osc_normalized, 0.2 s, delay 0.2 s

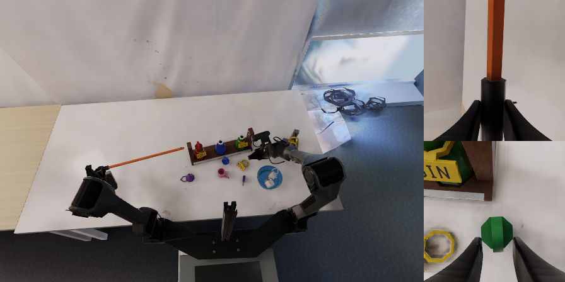R 312 -205 67, 40 12 -91, 29 -96 0, 28. L 250 536 119, 90 8 -43, -43 -10 -90, 20. Camera -183 39 1031, 52 -1 -86, -6 -100 -3

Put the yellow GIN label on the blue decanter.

[0.067, 0.127, 0.050, 0.012, -0.041, -0.053, -0.15, 0.000, 0.000, 0.000, 0.000, 0.000, 0.000, 1.00]
